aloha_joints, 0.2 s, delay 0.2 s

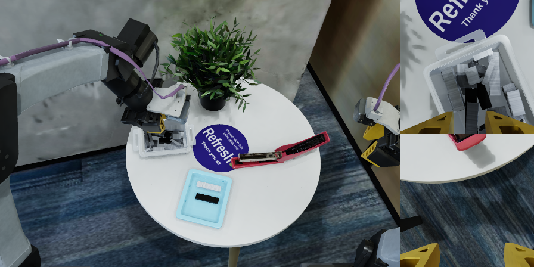R joints -28 90 60 -65 -27 -99, 254 -358 87, 15 44 -89, 94 -34 0, 42. L joints -28 108 79 -48 21 77, 325 71 77, 3 -42 -91, -95 27 -15, 19. Camera -116 3 718, 54 -2 -84, -1 -100 1
[-0.493, 1.887, 1.387, -0.832, 0.362, 1.350, 0.20, -0.485, 1.575, 1.056, -1.128, -0.480, -1.733, 0.45]

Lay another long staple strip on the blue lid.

[-0.482, 1.912, 1.376, -0.811, 0.320, 1.382, 0.19, -0.485, 1.575, 1.056, -1.128, -0.480, -1.733, 0.45]
